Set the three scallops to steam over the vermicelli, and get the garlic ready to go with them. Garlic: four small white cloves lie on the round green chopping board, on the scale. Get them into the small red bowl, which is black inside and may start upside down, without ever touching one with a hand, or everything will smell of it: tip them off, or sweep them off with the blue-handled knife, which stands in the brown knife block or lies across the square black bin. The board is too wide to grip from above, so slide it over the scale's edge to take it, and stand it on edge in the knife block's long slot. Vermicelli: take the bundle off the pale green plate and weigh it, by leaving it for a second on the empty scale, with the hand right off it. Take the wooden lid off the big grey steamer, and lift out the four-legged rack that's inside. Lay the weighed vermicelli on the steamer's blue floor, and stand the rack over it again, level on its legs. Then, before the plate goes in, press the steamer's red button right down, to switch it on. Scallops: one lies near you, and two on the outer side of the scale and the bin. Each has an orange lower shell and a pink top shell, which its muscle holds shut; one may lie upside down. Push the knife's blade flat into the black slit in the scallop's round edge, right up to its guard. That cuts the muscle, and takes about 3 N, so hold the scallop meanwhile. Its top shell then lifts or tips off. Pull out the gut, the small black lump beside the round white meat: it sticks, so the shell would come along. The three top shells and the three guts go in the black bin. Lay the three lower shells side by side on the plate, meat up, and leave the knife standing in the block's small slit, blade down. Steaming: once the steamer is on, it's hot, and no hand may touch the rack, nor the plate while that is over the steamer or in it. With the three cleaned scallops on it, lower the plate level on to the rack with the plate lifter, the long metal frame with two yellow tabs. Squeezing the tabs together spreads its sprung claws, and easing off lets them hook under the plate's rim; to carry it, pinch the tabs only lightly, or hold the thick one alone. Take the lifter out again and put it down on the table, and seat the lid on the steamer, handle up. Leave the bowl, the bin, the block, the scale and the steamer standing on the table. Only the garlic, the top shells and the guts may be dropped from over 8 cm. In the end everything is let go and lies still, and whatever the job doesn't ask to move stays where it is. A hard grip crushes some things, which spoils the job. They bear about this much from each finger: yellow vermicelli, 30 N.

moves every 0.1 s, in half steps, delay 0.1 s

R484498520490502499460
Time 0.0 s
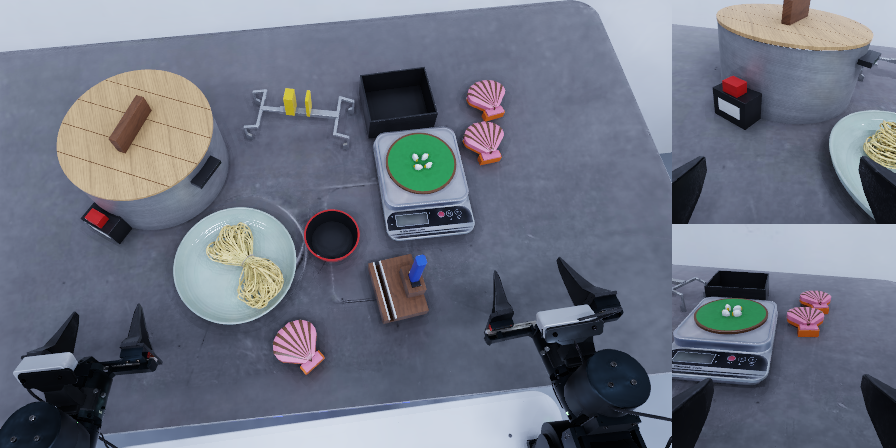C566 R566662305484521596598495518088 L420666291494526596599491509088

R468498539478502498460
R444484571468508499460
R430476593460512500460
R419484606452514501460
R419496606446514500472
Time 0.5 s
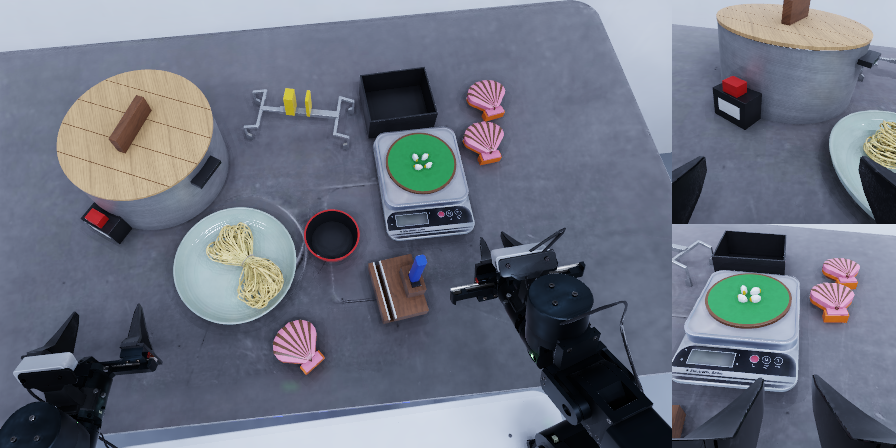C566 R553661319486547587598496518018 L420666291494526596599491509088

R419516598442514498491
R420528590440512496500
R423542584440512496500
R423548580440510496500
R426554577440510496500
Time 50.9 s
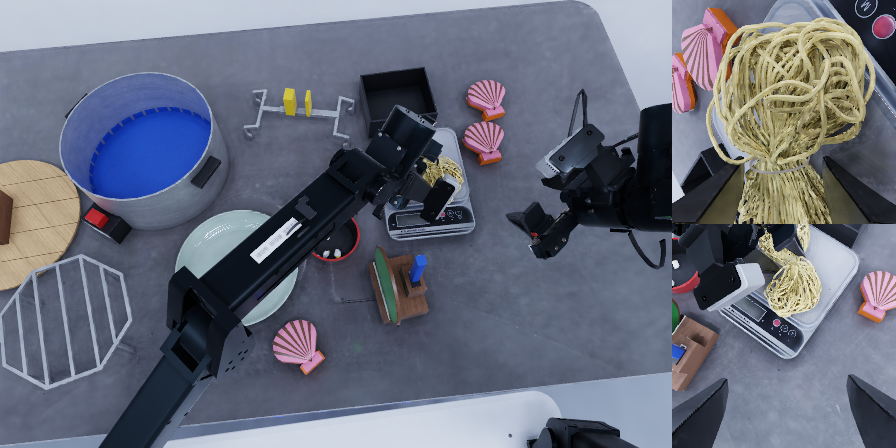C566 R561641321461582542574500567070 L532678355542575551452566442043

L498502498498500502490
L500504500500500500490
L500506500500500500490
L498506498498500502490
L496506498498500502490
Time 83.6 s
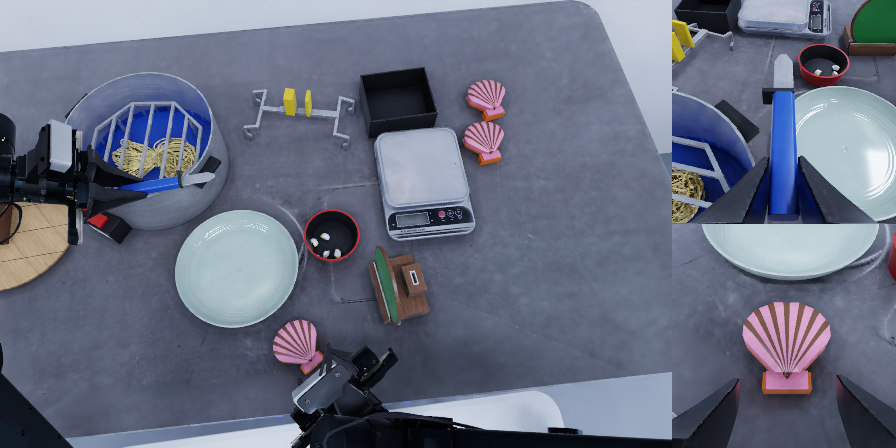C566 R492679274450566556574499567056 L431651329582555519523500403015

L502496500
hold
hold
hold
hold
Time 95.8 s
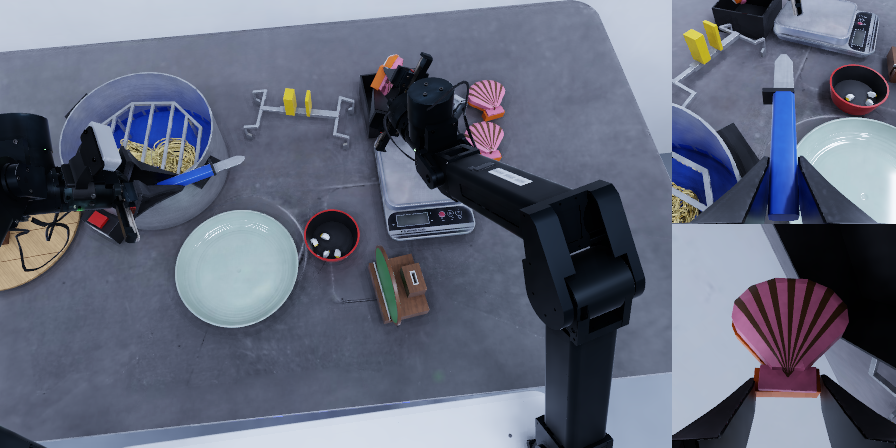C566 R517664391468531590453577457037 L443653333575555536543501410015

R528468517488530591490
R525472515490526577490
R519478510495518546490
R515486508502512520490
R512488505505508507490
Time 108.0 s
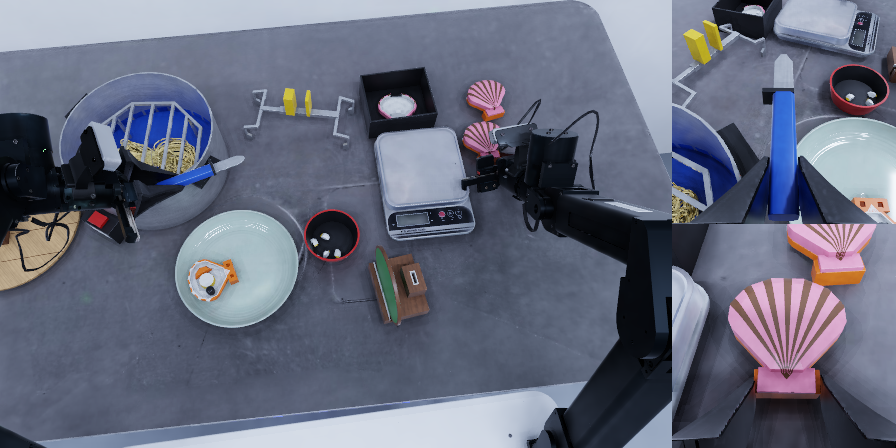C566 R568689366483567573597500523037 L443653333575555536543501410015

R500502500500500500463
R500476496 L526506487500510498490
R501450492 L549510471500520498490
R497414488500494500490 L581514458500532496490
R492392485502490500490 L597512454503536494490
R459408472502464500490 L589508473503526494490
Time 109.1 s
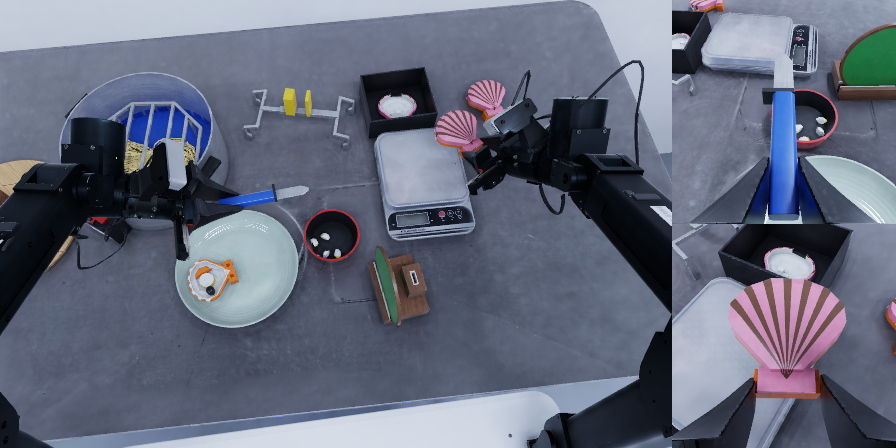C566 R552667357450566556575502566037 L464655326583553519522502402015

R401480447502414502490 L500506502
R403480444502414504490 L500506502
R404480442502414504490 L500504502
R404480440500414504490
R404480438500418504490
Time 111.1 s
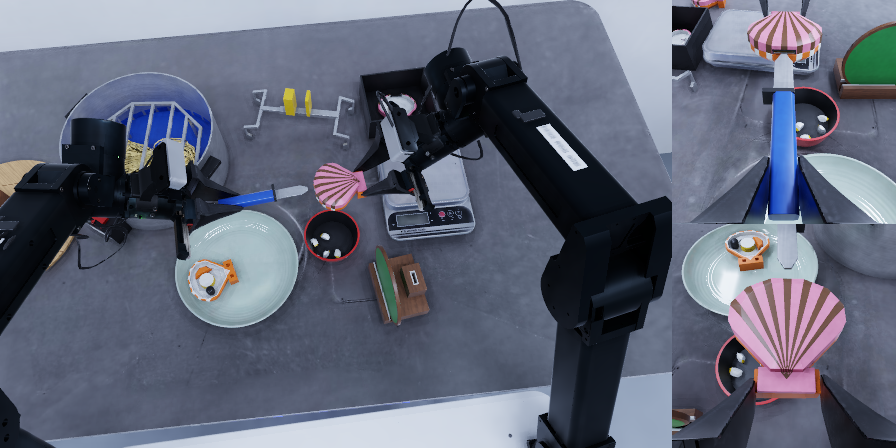C566 R508660338425564482478501597037 L464656326582553519523501403015

hold
hold
L504502498
L508504499
L512504499
L512502501
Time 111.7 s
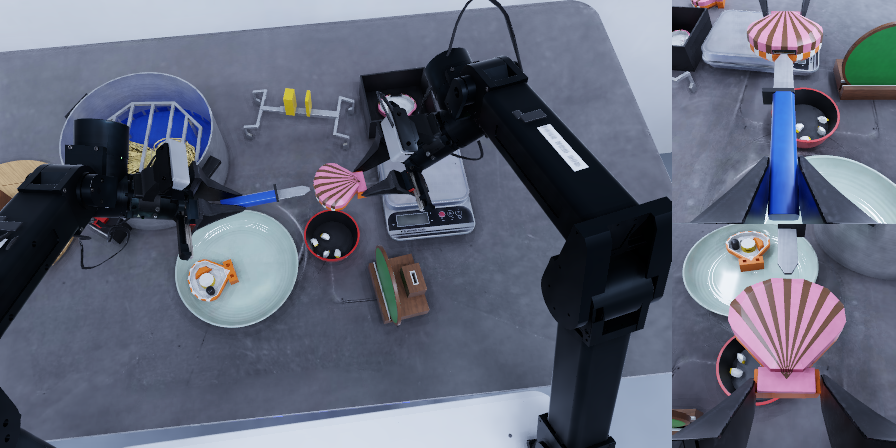C566 R508660338425564482477501597037 L465657326582553519522501403015

L510500501
L510500501
L506504501
L504508500
L502512498
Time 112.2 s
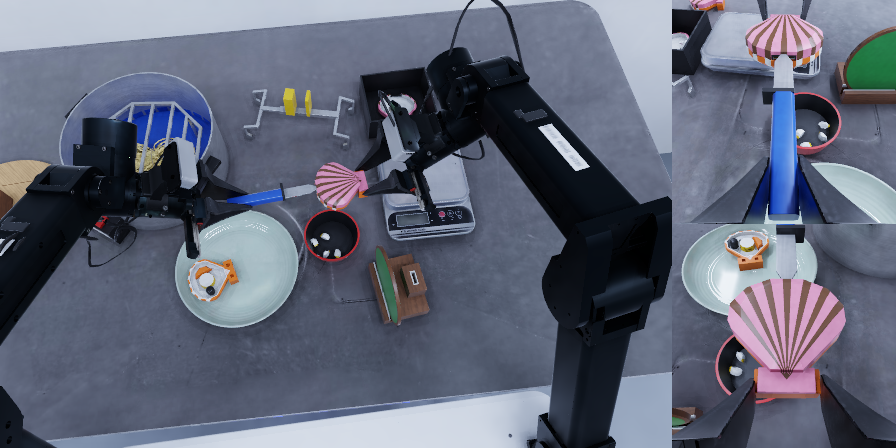C566 R508660338425564483478501598037 L467657327582553520523501403015

L502514498
L506506501
L510498501
L508498501
hold
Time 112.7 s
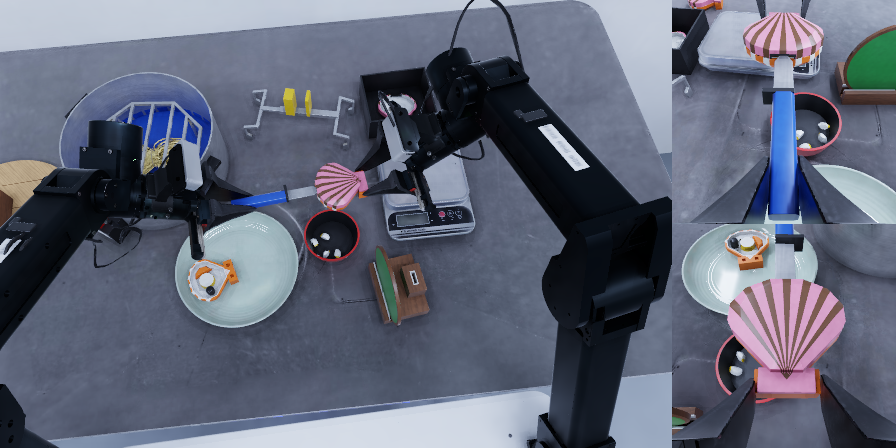C566 R508660338425564483478501597037 L469658326582553519522501403015

hold
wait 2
L514500503
L529500507
L543500509
L543500511
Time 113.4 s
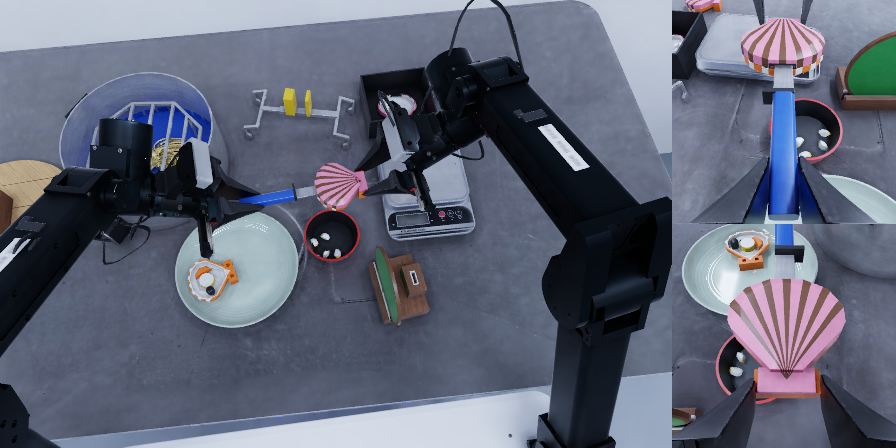C566 R508660338425564482478501597037 L471658327582553519522501403015

L541500512
L539500512
L525500509
R492496497 L516498504
R490496495 L508496501
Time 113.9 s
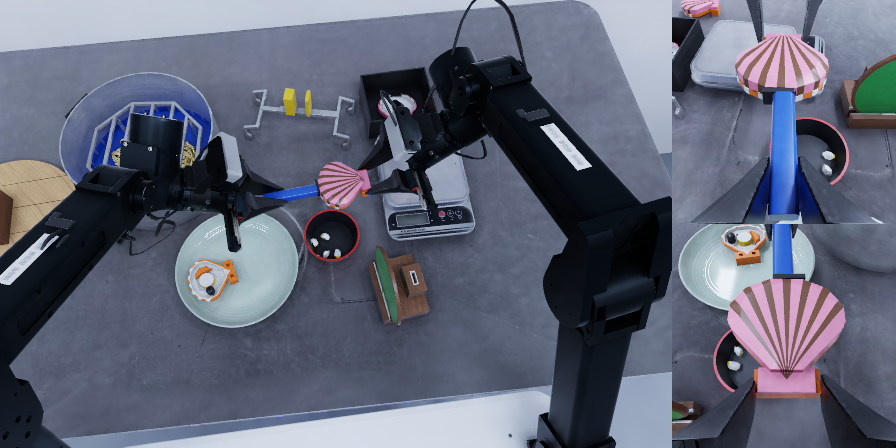C566 R509660339426565484479500598037 L480658329582554520523500403015

R490496495 L506496501
R490496495 L506496501
R492496495 L508496501
R492496495 L506496501
R492496495 L506498501
R492498495 L506498501
R492498495 L506498499
R493496493 L506496499
R493496493 L506496501
R492496495 L506498499
R492496495 L485496494
R493496493 L461496490
R494496495 L439496486
R506502503 L427498482
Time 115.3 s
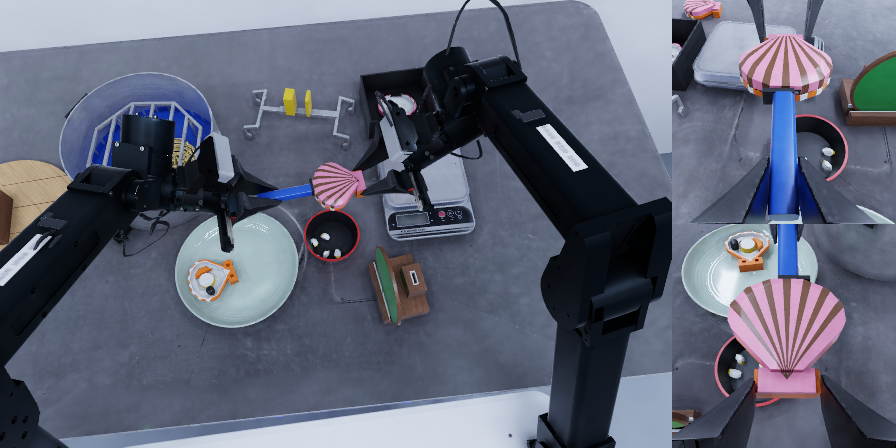C566 R506659337425563482476500597037 L477657329583552519522501403015

R519510512501506494490 L413504487498494504490
R523512512501506492490 L400504492497488506490
R523516529498522496490 L386496510497478506490
R522518542496540500490 L377488521497470506490
R525514573495562508490 L393486521498472504490
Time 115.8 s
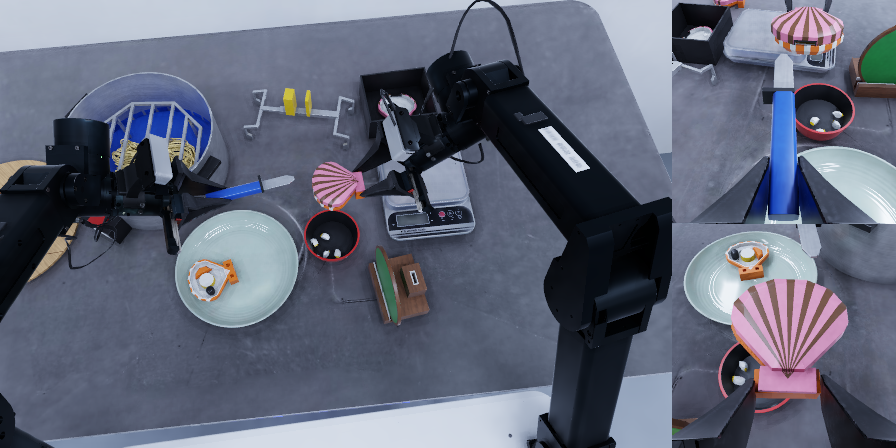C566 R508660338422561484483504598037 L457656330581552527531501405014

R525508591495576512490 L412488515498476504490
R526506601492584515490 L451496503496486502490
R525506603492588515490 L476500496496494502490
R529502606492590515490 L491502493
R531500608494590517490 L491502493
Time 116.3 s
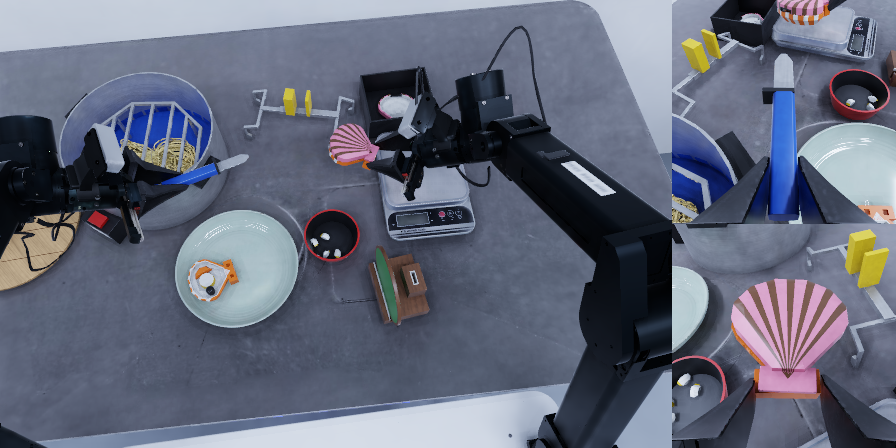C566 R514665354420554525538514591037 L444653333577553537542503409015

R533496608494592517490 L491504491
R535496606494592517490 L491504491
R535500604494592517490 L493504493
R542506603494594519490 L494502495
R536498596491594529490
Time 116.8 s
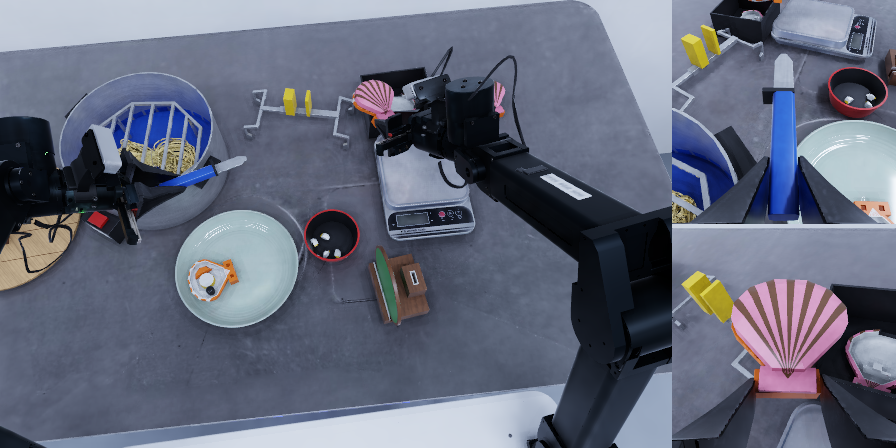C566 R520669374445552566584528547037 L443654333576554536542501409015

R533490590490592541490
R517482566485580565490
R505480545485570583490
R495474532488562595490
R491470529490558597490
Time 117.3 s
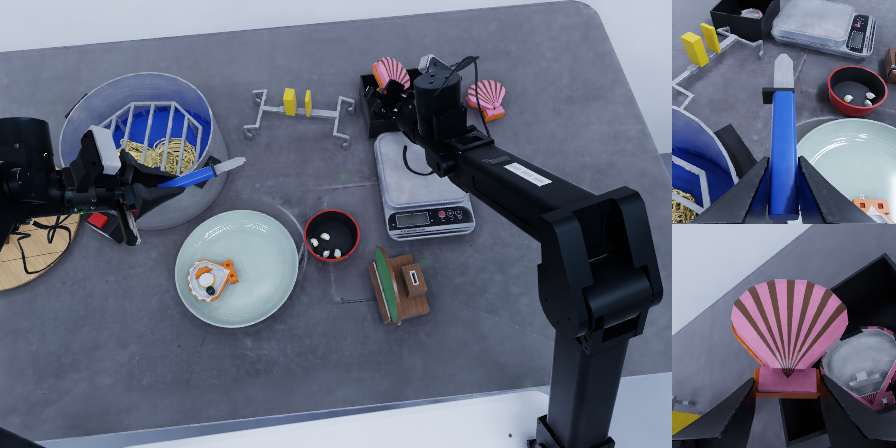C566 R521670386467548581574566491037 L443654332576554536543501410015

R489470525490556599490
R490474523490556599490
R500472524488554599490
R509470525485552601490
R524466525485546603490
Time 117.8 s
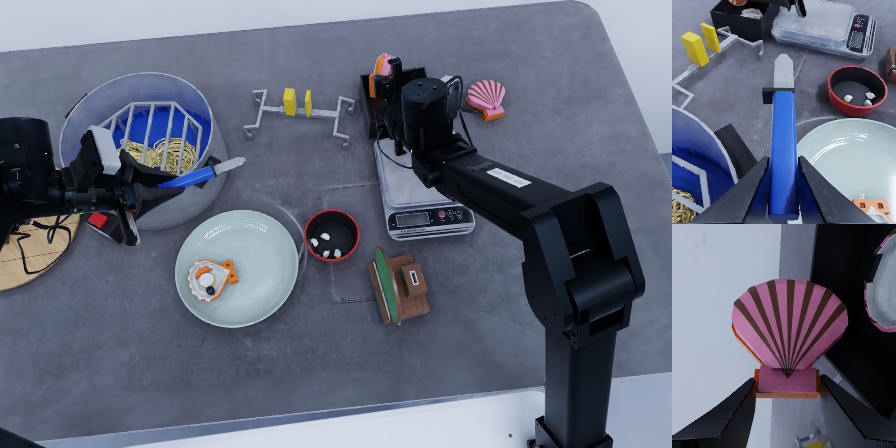C566 R514667388467536587501593462037 L443654332576554536543501410015

R536466526483544605490
R542464524483540607490
R540464522483538607490
R534468520486534591490
R528468517490530575490
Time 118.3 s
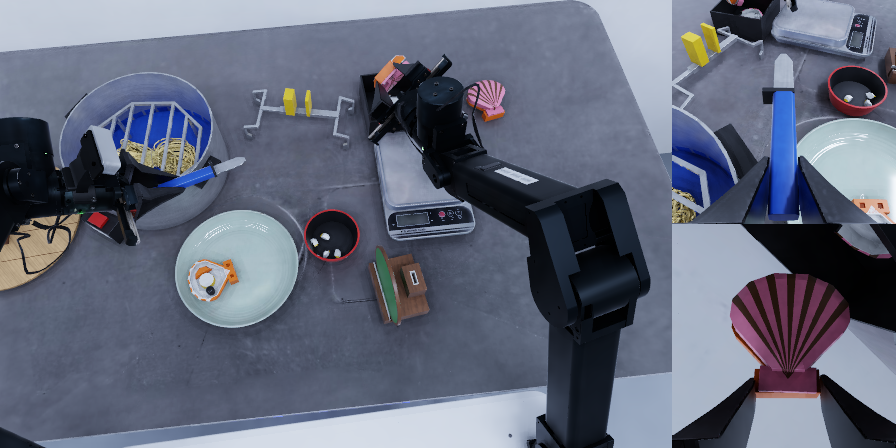C566 R519662392467527591429556458037 L443654332576554536543501410015

R523478512497520544490
R519486510502514520490
R517488510505510507490
R515488508506510503490
R515490508506510503490
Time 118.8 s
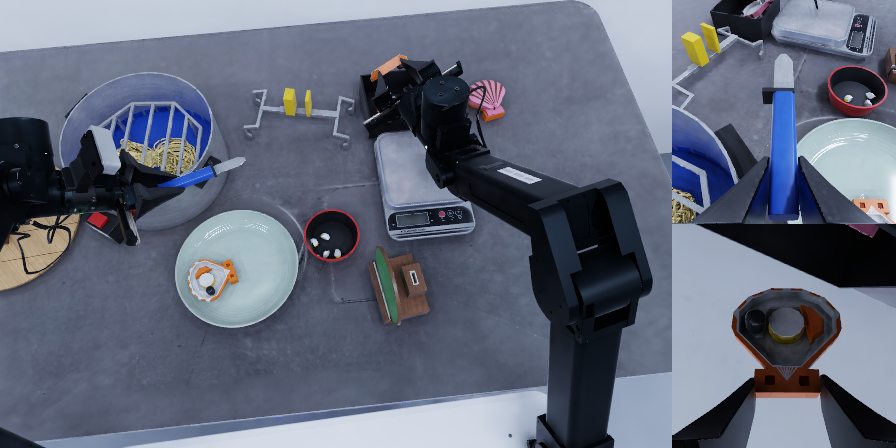C566 R520659393468524592414534461037 L443654332576554536543501410015

R515490508506510503490
R511492507504508500490
R508498505
R506500503
hold
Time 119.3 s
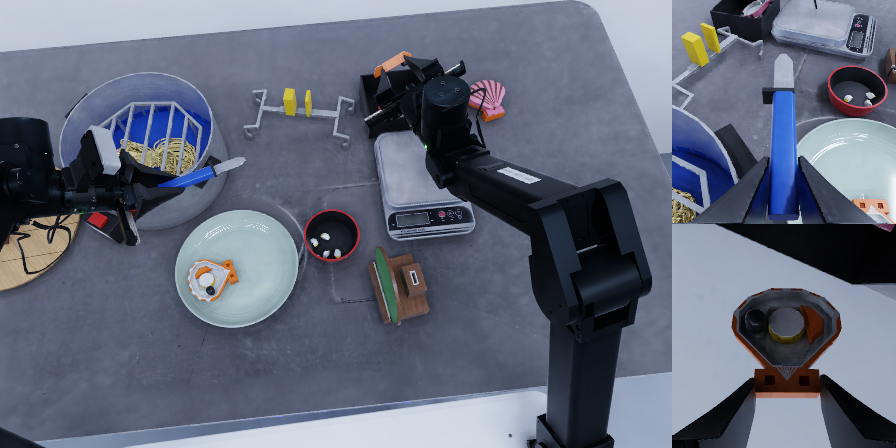C566 R521658393471522593413534465037 L443654332576554536543501410015

hold
hold
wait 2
R495498485506490479490
R491498473513480457490
R483494454519466432490
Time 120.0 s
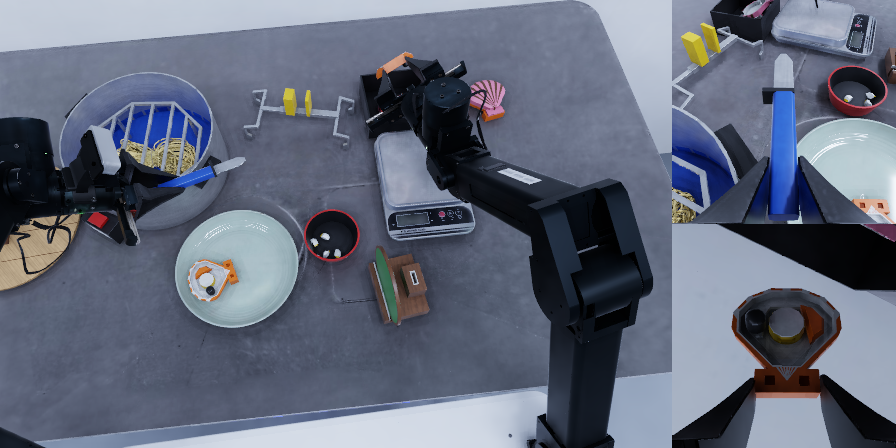C566 R522659392471522593416541464037 L443654332576554536543501410015

R478490445525456414490
R478492439526452404490
R479498435527450398490
R477502433527450398490
R477502433527450398490
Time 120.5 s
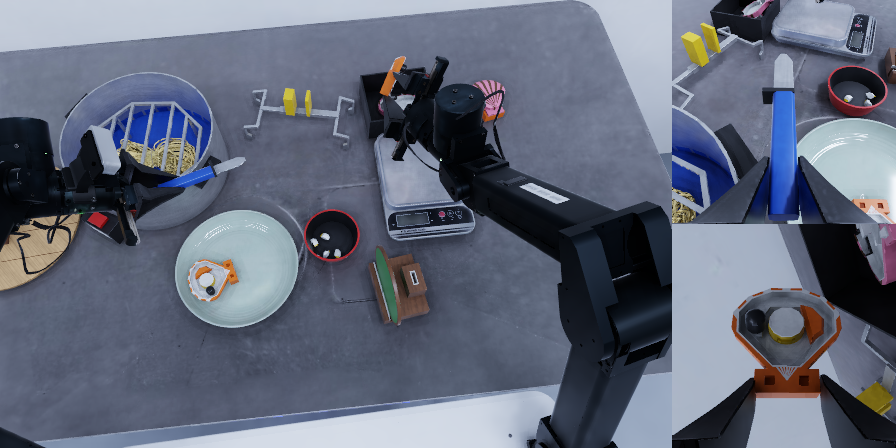C566 R519658380459530586474586457037 L443654332576554536543501410015

R473504431528446400490
R475506429530444401490
R470508424535436411490
R462510420539428420490
R452510417541418436490
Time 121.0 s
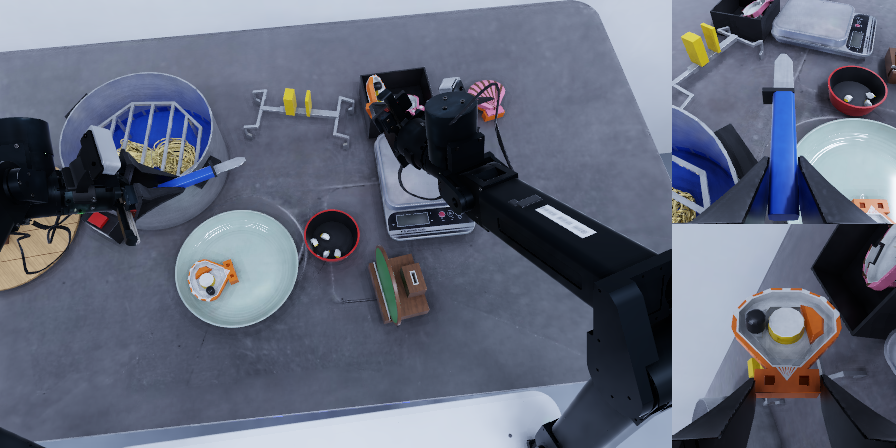C566 R513658364451545575553584485037 L443654332576554536543501410015

R448508418540414448490
R444508418536410460490
R444508418534408467490
R444508416533406471490
R442508416531406473490
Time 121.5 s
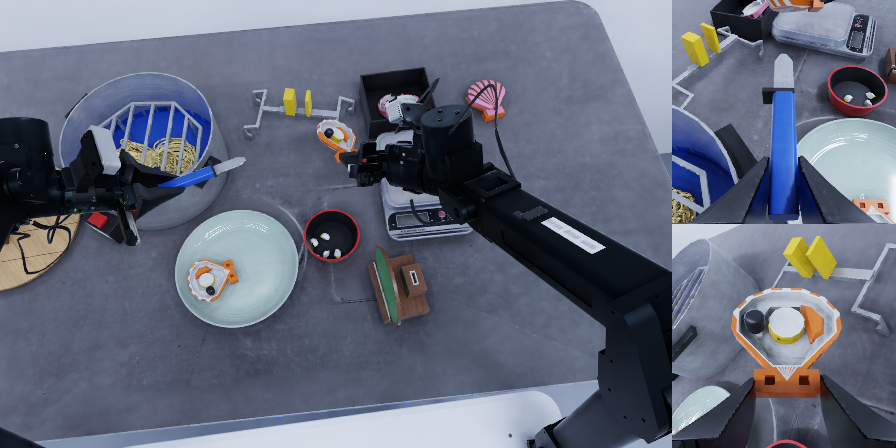C566 R503660348426549546567557548037 L443654332576554536543501410015

R445514412531408473490
R447516410529408473490
R449516410529406473490
R451516408527406473490
R453516407525406474490
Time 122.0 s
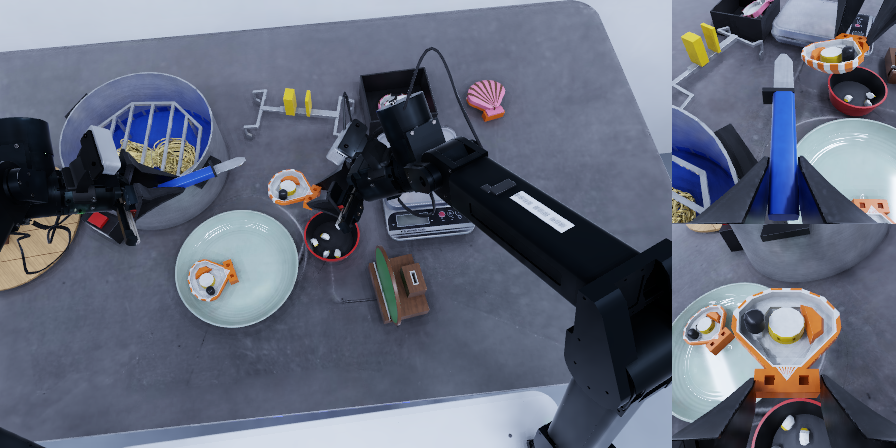C566 R489663332421562503526528593037 L443654332576554536543501410015

R458516405525408474490
R461532409523414476490
R463546416521422476490
R474564439510452483490
R486570462501478492490
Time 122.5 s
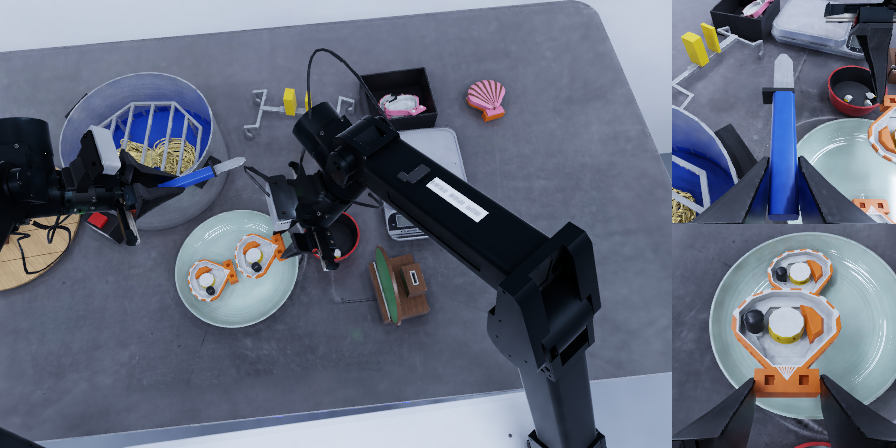C566 R477670315444578472466509594037 L443654332576554536543501410015

R495544485498494500490
R499516494
R499496492
R499494490
R501494490
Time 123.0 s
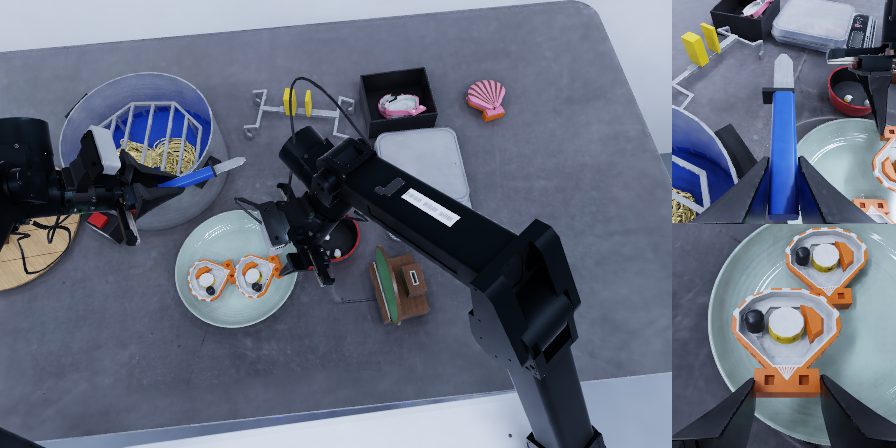C566 R475678312447580471461508592037 L443654332576554536543501410015

R501494490
R501494490
R499494492
R499496494
hold
hold
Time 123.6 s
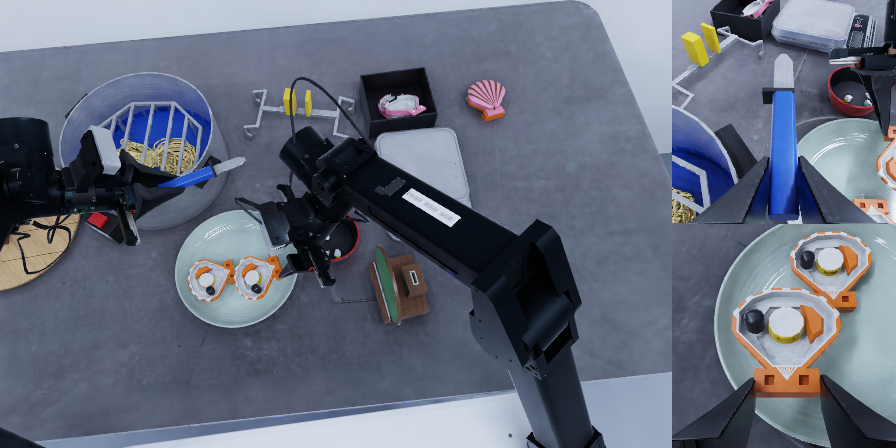C566 R475677312447579469461509591037 L443654332576554536543501410015

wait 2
R502516498
R502530498500502502490
R500534500
R498528504
R495524506
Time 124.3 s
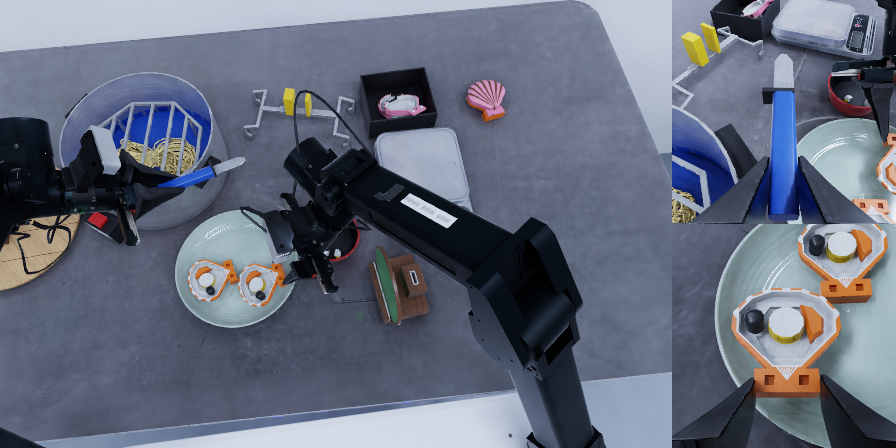C566 R476682310447579468460510591037 L443654332576554536543501410015

R498526504
R498520504
R500512502
R500508502
R500508502
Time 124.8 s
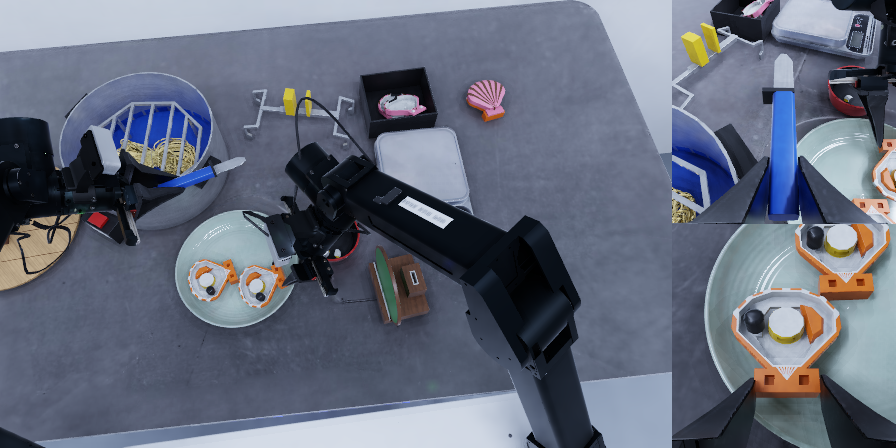C566 R476684310446578469460509591037 L443654332576554536543501410015

R500506502
R500506502
R500506502
R502506502
R502504502
R502504500
R502502500
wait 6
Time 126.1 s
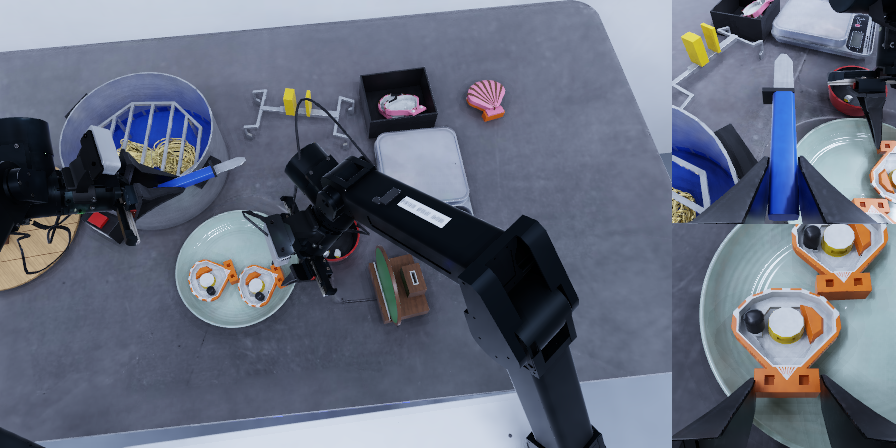C566 R475685311446578469461509592037 L443654332576554536543501410015

hold
hold
R500500500500500500514
R500500500500500500514
R506472503500500500512
R510444505
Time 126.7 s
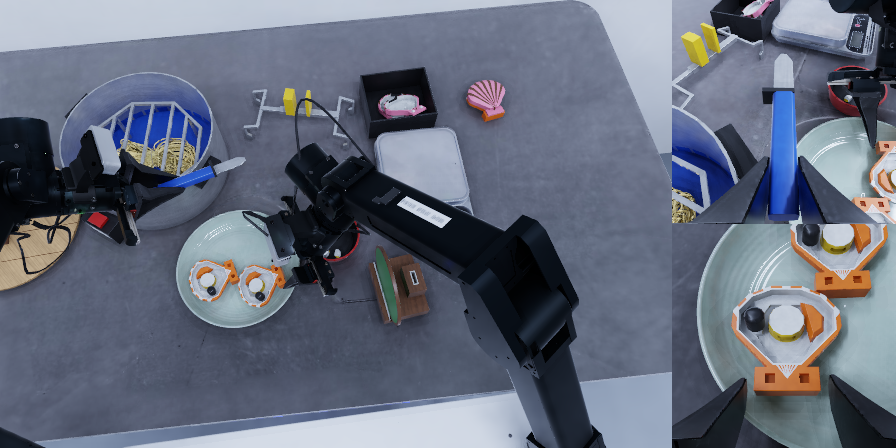C566 R476685311446579469461509592049 L443654332576554536543501410015

R524412517500504502500
R536394526502508504500
R571420552504526504500
R597452570503540506500
R613480590505552507500
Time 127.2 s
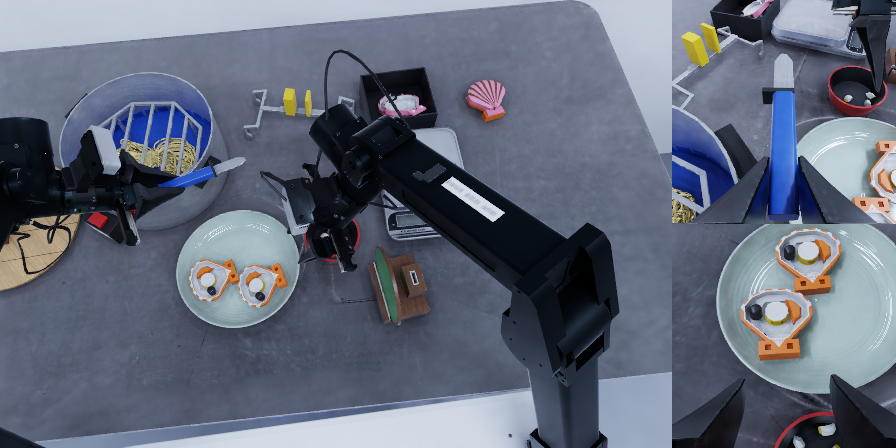C566 R486668318443579476472508596049 L443654332576554536543501410015

R612488598507556509500
R608488598509556509500
R608490598511556509500
R608494598511556507500
R608496598511556507500
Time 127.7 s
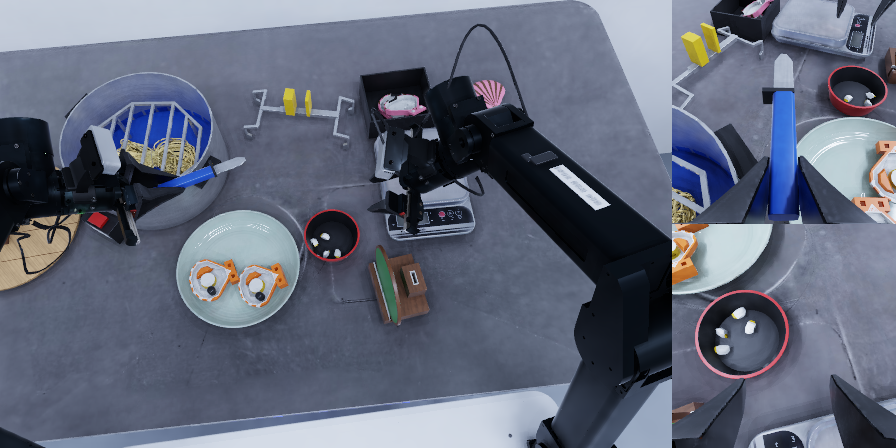C566 R515668339436577507516504599050 L443654332576554536543501410015

R608502598509556507500
R611504596509554507500
R609510596511554507500
R609518594509554507500
R607520594509554507500
